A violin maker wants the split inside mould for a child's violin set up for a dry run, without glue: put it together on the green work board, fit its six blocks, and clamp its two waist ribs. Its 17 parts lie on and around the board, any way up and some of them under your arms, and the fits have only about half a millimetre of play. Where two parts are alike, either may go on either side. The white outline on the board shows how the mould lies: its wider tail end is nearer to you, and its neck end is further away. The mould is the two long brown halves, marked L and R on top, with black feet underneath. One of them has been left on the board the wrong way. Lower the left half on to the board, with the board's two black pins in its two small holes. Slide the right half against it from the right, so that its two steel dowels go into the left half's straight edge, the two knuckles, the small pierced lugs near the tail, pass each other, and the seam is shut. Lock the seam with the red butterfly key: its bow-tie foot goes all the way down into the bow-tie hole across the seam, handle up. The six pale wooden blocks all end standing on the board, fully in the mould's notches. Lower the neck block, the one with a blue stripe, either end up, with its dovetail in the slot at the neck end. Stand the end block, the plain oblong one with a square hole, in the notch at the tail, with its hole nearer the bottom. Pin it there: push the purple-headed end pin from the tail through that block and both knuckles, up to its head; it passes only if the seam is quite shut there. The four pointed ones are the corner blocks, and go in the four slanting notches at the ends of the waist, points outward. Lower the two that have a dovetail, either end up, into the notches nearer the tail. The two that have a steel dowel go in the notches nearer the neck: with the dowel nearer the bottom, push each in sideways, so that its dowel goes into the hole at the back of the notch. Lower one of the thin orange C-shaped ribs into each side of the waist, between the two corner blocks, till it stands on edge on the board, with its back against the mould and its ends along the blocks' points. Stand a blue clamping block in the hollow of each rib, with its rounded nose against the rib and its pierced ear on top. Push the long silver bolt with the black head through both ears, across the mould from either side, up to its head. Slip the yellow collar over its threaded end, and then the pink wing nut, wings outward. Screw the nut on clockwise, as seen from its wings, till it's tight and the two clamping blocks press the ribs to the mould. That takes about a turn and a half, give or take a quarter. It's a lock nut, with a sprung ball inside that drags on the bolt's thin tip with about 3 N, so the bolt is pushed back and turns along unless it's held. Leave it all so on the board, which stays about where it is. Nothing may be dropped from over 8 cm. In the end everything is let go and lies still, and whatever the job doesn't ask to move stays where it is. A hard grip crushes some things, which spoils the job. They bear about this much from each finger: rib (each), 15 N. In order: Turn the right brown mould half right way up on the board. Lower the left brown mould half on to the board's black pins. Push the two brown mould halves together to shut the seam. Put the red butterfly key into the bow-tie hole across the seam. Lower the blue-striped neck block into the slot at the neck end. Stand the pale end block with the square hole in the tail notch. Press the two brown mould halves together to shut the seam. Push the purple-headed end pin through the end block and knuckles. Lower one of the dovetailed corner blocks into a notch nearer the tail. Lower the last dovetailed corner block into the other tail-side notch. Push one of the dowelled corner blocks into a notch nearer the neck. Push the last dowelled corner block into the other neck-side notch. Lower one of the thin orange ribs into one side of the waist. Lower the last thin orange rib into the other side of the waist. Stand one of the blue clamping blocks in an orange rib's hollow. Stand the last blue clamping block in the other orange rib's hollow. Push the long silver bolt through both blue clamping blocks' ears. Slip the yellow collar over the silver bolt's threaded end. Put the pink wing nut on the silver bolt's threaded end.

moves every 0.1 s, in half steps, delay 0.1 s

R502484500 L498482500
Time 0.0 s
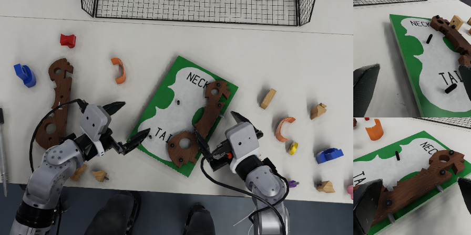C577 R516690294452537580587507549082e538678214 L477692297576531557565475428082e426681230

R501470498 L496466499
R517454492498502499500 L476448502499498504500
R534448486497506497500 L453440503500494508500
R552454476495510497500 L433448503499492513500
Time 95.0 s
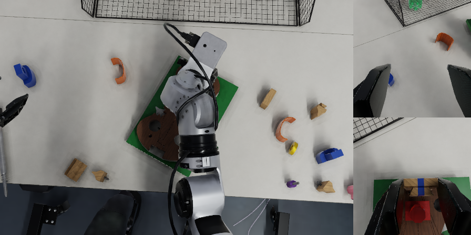C577 R513688323533574558586503448033e507655255 L423665305546550574585501447059e400641227

R498480509504498493490
R498482509506498492490
R497486507504496493490
R499490504503498495490
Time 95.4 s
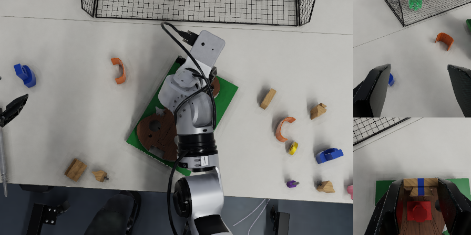C577 R513687324534573559586502449033e507654256 L423665305546550574585501447059e400641227

R499494502
hold
hold
hold
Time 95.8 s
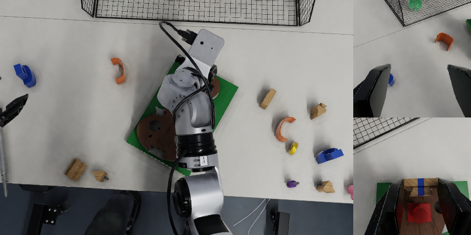C577 R513686324535572560586501449033e507654256 L423665305546550574585501447059e400641227

hold
R500504500499500494490
R500506500497500486490
R500510500494502483490
R498512500492502483490
R500514500493502489490
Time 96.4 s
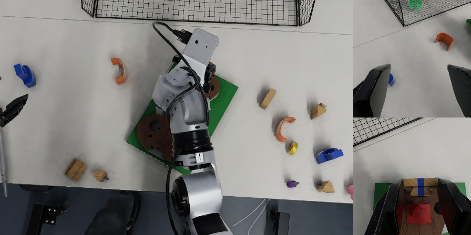C577 R512686325540570559586492450033e506652256 L423665305546550574585501447059e400641227

R503518497497502495490
R507516496
R506510499
R500506500
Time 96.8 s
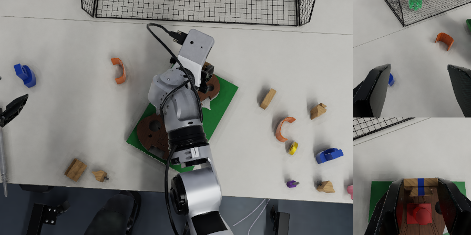C577 R512688325542570558586489450033e506649257 L423665305546550574585501447059e400641227

R496506499
R493508497
R492504500
R494504499
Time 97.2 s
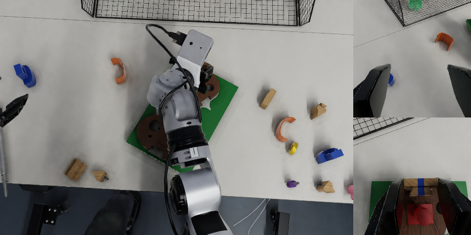C577 R512688325543569558586489449033e505650257 L423665305546550574585501447059e400641227

R496504499501500506490
R498504499505500511490
R497504497508500515490
R499504496508498515490
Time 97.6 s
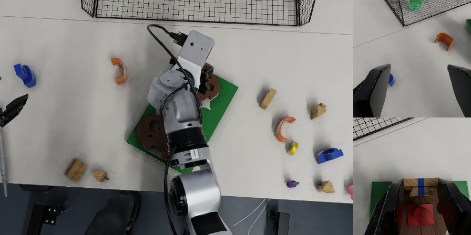C577 R512689324541570559586493449033e506652256 L423665305546550574585501447059e400641227

R501504498508498517490
R502506500505498511490
R502506500502500508490
R502506500
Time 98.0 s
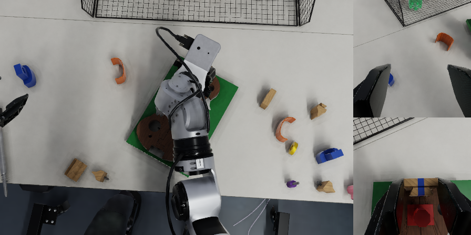C577 R512689324537570562586500449033e506656254 L423665305546550574585501447059e400641227

R502506500
R501506498
R500506498
R500506498
R500506498
R500504498
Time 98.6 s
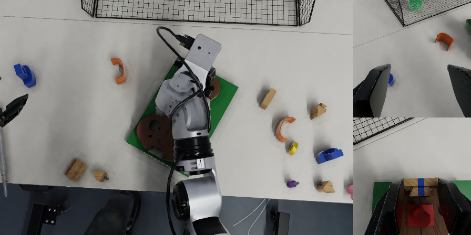C577 R512689324536570562586500449033e506656254 L423665305546550574585501447059e400641227

R502504500
hold
hold
R500508500
R500512500
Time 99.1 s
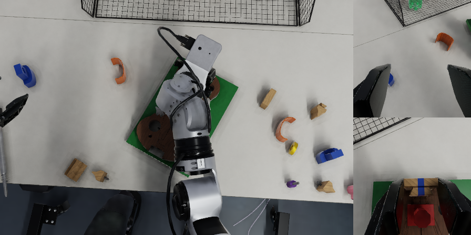C577 R512690324536571561586501449033e506657254 L423665305546550574585501447059e400641227

R500510500
R500512500
R500514500
R500514500
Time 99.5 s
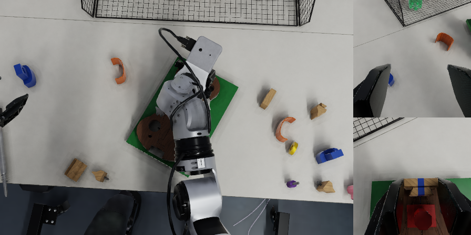C577 R513692324535571561585502448033e507657254 L423665305546550574585501447059e400641227

R500512500
R500510500
R500508498
R500506498
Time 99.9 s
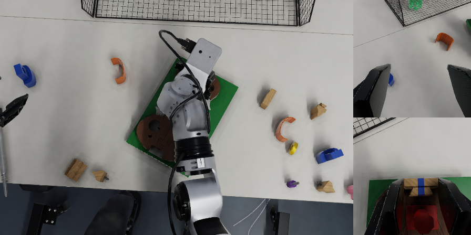C577 R513694324535571561585502448033e507657254 L423665305546550574585501447059e400641227

R500506498
R500506498
R500506498
R500506498
R497506497
